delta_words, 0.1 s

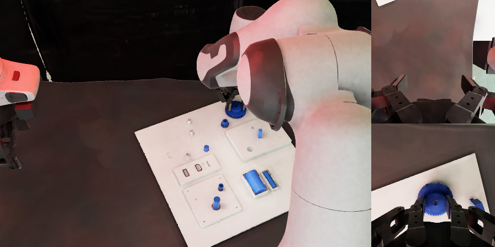R 147 925 749, 0 100 0, 100 0 8, 31. L -324 672 440, 3 100 -3, 9 -3 -100, 85. Camera 961, 0 81 59, 100 0 0

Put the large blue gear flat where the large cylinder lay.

R right 2 up 17 near 5 cw 1 close 31
